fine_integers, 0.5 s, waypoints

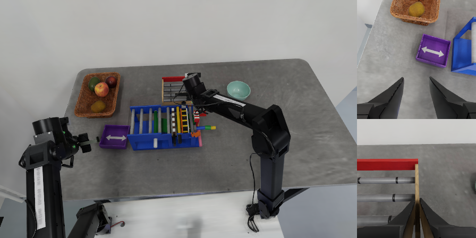R 501 -91 160, 80 -3 -60, -4 -100 0, 6. L 233 349 226, 58 8 -81, 15 -99 2, 35. Camera -134 23 865, 57 -4 -82, -8 -100 -1
50139,-9123,15975,27982,-589,13964,587,23317,34880,22570,-29508,-2380,-9526,3488

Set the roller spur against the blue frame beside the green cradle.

50074,-9123,14304,28059,-412,13735,0,23321,34923,22556,-29556,-2404,-9502,3404
